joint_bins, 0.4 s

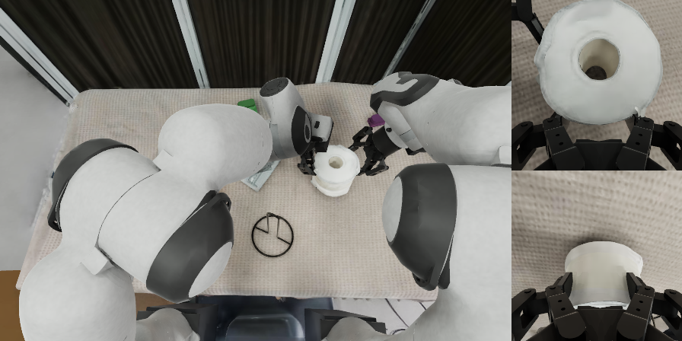R joints 14 21 -27 -126 43 122 -11, 497 -270 97, -11 47 -88, -97 -23 -1, 63. L joints -31 31 -3 -111 -41 142 60, 498 -159 86, -13 -43 -89, -96 27 1, 63. Camera 118 -14 888, 40 4 -92, 4 -100 -3

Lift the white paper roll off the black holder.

125 134 131 128 134 131 123 188 129 134 126 130 126 132 131 189
